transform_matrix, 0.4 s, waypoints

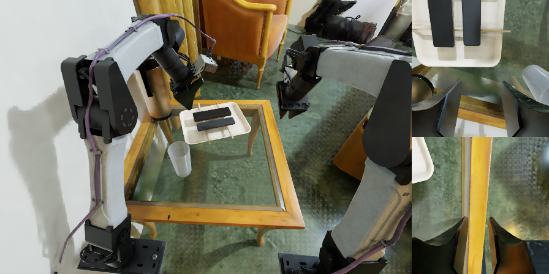R 431 -200 141, 49 4 -87, 9 -100 0, 28. L 435 130 186, 15 -44 -88, -95 -32 0, 51. Camera -88 -2 567, 68 11 -73, 10 -99 -5
right matrix: 0.867 0.090 0.489 0.431 0.080 -0.996 0.042 -0.200 0.491 0.003 -0.871 0.141; gripper: 0.028
left matrix: 0.286 -0.946 0.153 0.435 -0.837 -0.324 -0.440 0.130 0.466 -0.002 -0.885 0.186; gripper: 0.051

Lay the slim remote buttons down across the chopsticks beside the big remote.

right matrix: 0.868 0.089 0.488 0.431 0.080 -0.996 0.040 -0.199 0.490 0.004 -0.872 0.141
left matrix: 0.292 -0.945 0.146 0.437 -0.837 -0.326 -0.439 0.130 0.462 0.006 -0.887 0.183; gripper: 0.052
